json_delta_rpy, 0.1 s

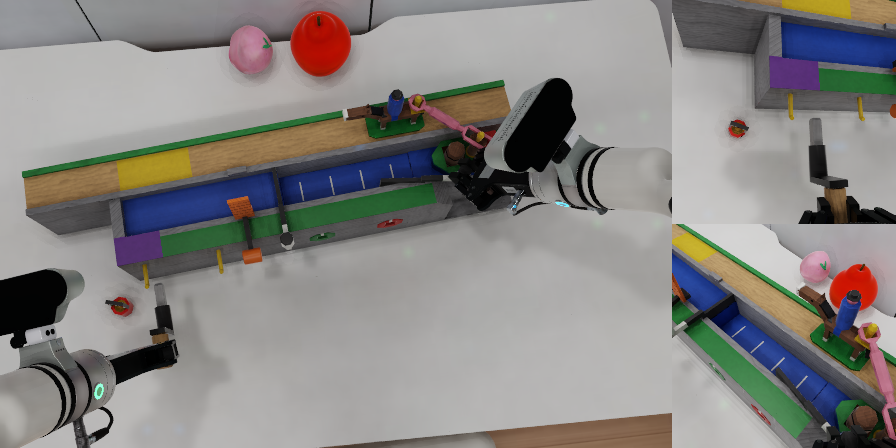R 416 -137 133, 36 42 -84, 76 -65 0, 15. L 246 235 142, 22 -25 -94, 9 -96 27, 17. Camera 165 48 932, 25 -3 -97, -12 -99 0

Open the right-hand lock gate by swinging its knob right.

{"right": {"position": {"x": 3.6, "y": 0.0, "z": 0.0}, "grip": 0.21}, "left": {"grip": 0.00}}
